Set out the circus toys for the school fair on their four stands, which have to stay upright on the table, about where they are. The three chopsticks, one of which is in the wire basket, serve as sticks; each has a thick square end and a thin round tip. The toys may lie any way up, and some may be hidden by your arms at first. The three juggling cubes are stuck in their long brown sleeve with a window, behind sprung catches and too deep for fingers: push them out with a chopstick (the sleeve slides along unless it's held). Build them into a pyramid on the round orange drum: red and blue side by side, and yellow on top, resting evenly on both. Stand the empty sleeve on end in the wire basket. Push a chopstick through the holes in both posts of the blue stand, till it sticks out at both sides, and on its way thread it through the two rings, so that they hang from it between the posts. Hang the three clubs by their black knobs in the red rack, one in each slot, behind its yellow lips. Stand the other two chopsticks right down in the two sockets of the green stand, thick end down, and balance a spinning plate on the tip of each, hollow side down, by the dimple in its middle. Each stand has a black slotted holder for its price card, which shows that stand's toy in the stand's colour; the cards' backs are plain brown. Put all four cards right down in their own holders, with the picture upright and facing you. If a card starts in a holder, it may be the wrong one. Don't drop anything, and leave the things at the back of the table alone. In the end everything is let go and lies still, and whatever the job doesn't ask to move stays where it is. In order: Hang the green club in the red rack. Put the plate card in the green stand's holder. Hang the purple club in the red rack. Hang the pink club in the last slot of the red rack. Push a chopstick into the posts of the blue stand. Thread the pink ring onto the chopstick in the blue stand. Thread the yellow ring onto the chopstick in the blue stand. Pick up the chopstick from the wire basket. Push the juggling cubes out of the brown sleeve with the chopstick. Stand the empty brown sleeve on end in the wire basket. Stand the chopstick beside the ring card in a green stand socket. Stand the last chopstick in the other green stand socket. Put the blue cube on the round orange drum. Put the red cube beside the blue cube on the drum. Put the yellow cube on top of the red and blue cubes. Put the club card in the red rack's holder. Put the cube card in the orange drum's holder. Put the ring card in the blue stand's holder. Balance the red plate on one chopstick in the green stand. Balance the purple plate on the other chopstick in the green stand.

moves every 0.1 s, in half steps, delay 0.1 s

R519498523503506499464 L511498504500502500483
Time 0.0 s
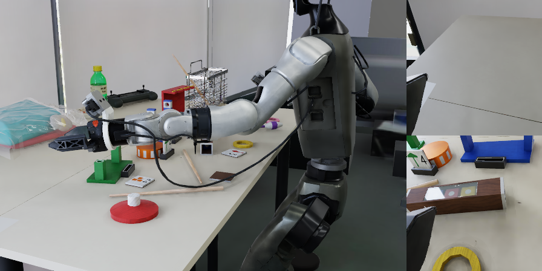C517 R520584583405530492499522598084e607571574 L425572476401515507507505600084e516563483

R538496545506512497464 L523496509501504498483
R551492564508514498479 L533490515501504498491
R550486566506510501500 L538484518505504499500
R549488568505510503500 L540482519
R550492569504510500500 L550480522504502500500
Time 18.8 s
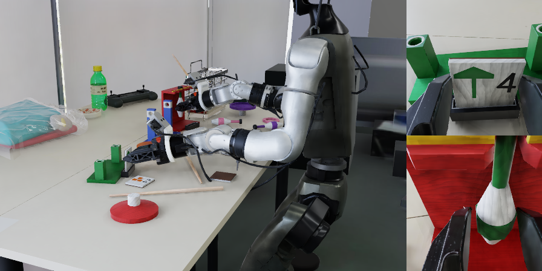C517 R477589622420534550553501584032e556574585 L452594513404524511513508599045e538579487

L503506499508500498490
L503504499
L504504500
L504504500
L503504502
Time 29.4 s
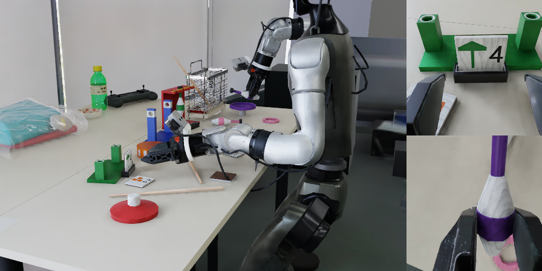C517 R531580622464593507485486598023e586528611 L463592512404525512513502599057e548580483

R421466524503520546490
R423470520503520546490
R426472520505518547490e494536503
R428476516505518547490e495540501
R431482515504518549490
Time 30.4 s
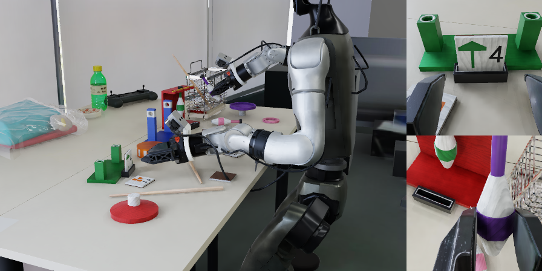C517 R503579627420553528525486596024e582551610 L463592512404525512513502599057e548580483

R456506504511520545490
R462508501511518545490
R466506499510518543490
R477498500510512531490
R480498498509510528490
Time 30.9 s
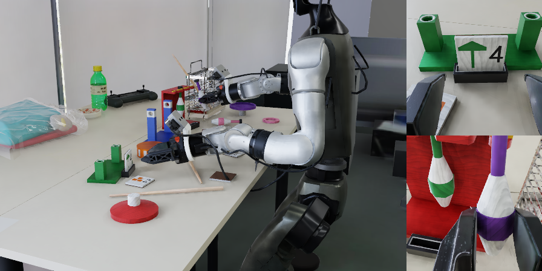C517 R495584627413526543542493590024e579566602 L463592512404525512513502599057e548580483

R480496495508508530490
R480498491506508529490
R485492494507504520490
R484492491506502517490
R484492488503502518490
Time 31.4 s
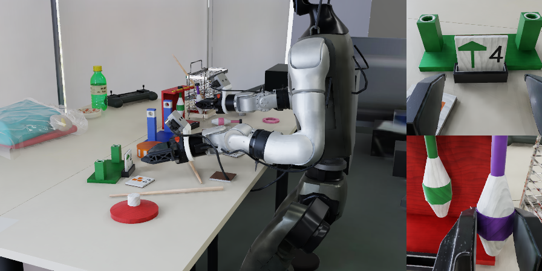C517 R493587628414511551551497586024e576572596 L463592512404525512513502599057e548580483

R483496485503502518490
R483496485505502519490
R485494486505500515490
R488490488504498509490
R488486488501496505490
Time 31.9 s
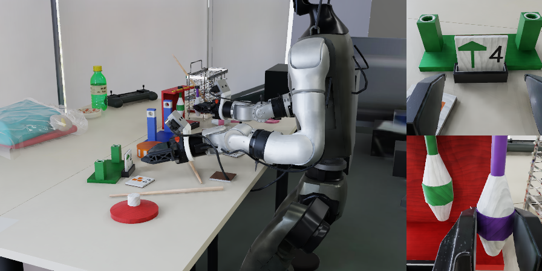C517 R491589627416502555555501584024e572575592 L463592512404525512513502599057e548580483

R487484486501494505490
R487486486501494505490
R487486486500494504490
R490488490
R493492492
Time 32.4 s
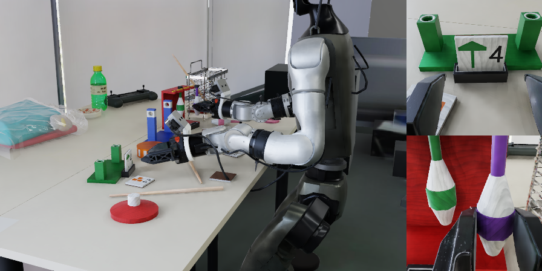C517 R490588626416500554554501584024e572575592 L463592512404525512513502599057e548580483

R498498496
hold
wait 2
R498498503501502503490
R495498504
R494498506
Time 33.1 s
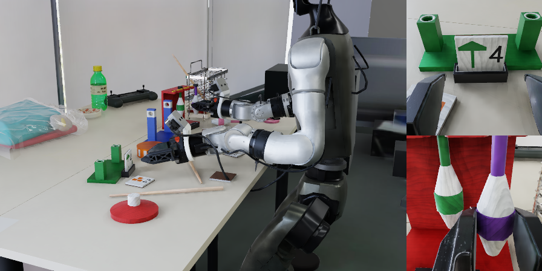C517 R489587626415499553553502585024e571575592 L463592512404525512513502599057e548580483

R495498504503500502490
R493498505
R493498505
R494500506
R494500506
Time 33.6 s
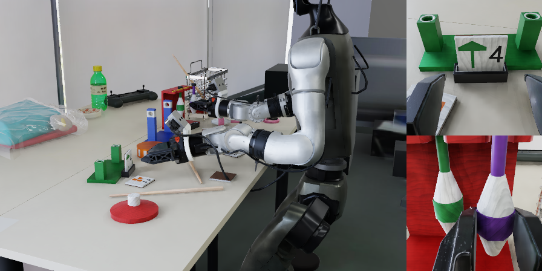C517 R488586627415498553553501585024e569575592 L463592512404525512513502599057e548580483

R493500508
R493500508
R493500508
R493500508
R493500508
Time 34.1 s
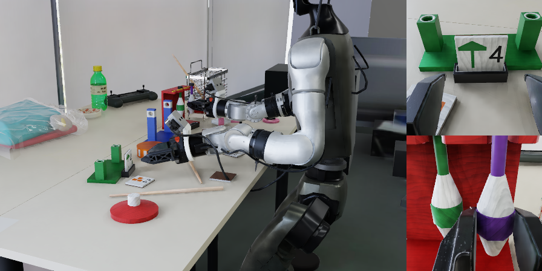C517 R486586627415498552552501585024e567574592 L463592512404525512513502599057e548580483

R493500508
R493500508
R493500508
R493500508
R493500508
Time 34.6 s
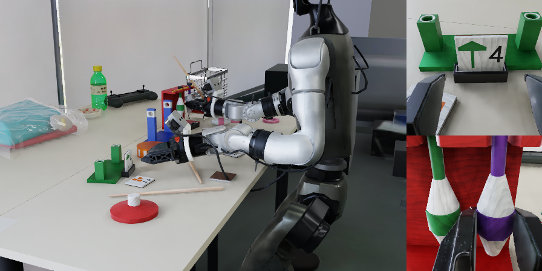C517 R484586629415498553553501585024e564574592 L463592512404525512513502599057e548580483

R494500506
R494500506
R494500506
R493500505
R495504504
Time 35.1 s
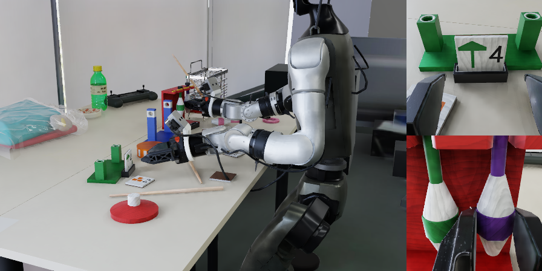C517 R483587630415498553553501585024e562573591 L463592512404525512513502599057e548580483

R498508503
R499508502
R501508503
hold
hold
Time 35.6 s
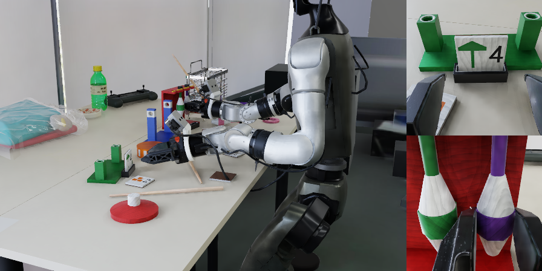C517 R482588630415498553553501585024e561573591 L463592512404525512513502599057e548580483

hold
hold
R498500499500500500514
R498500499500500500508
hold
